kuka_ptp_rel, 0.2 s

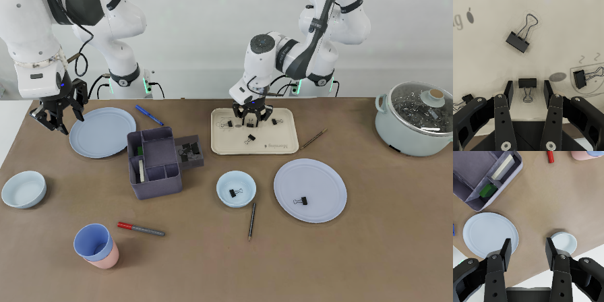R joints 14 -6 -11 -107 -4 101 -52, 529 -385 292, 1 -6 -100, 84 -53 4, 48. L joints -27 -7 -24 -150 -7 143 -31, 293 93 15, -2 -1 -100, -18 -98 2, 47. Camera 1041 -33 886, -58 3 -81, 3 100 2

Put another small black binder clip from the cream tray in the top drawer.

R: GRIP(49.0)
L: PTP_REL {A1 0.33, A2 0.17, A3 -0.17, A4 0.14, A5 -0.18, A6 -0.19, A7 0.07}
L: GRIP(46.8)
